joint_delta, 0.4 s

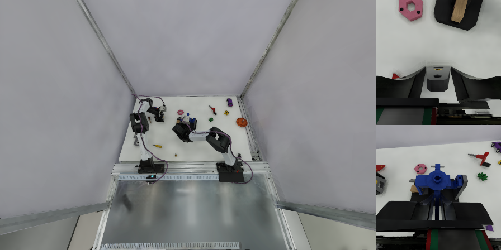R joints 59 119 72 7 63 36, 361 27 88, 94 -16 -29, -16 -99 0, 16. L joints 6 140 116 -71 45 92, 459 253 34, 0 -71 -70, -100 -7 7, 69. Camera -146 2 970, 49 1 -87, -1 -100 -2

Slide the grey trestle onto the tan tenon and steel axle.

R500500500500500500484 L420425434525500506459
